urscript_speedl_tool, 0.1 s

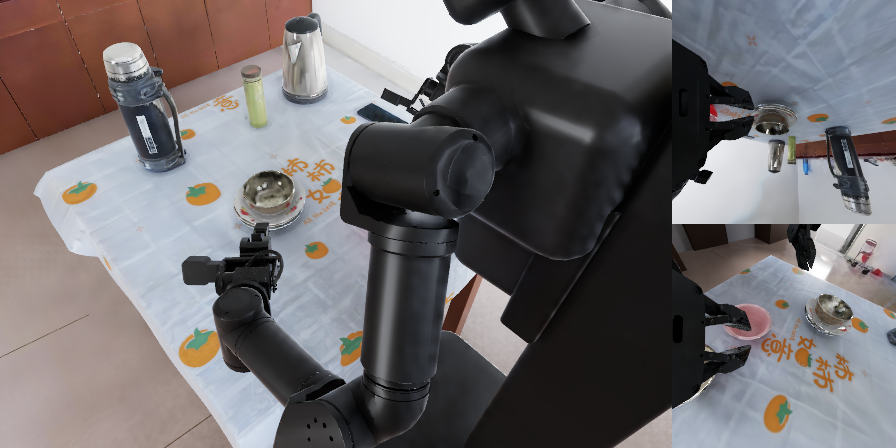R 129 829 887, -48 81 -33, 27 50 82, 30. L -160 791 676, -3 50 87, -1 -87 50, 13. Camera 909, 0 75 67, 100 0 0

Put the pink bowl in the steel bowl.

speedl(in_tool([-0.020, 0.011, 0.006, 0.01, -0.04, 0.00]), a=5) # right
rq_move(174) # right
speedl(in_tool([0.000, 0.000, 0.000, 0.00, 0.00, 0.00]), a=5) # left
rq_move(220) # left
